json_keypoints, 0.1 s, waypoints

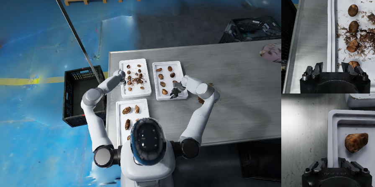R 569 -304 40, 6 33 -94, 100 -4 5, 28. L 717 159 106, 34 3 -94, 4 -100 -2, 48. Camera -146 28 1374, 51 -3 -86, -9 -100 -2
{"right": {"points": [562.1, -344.4, 153.0, 545.4, -303.4, 38.9, 593.2, -305.5, 41.2]}, "left": {"points": [675.2, 155.2, 218.6, 718.0, 124.9, 105.4, 715.0, 192.9, 106.5]}}

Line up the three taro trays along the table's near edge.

{"right": {"points": [532.7, -342.7, 156.2, 519.6, -302.0, 42.5, 557.7, -302.1, 44.5]}, "left": {"points": [675.6, 155.0, 218.8, 717.7, 124.3, 105.4, 715.2, 192.8, 106.6]}}
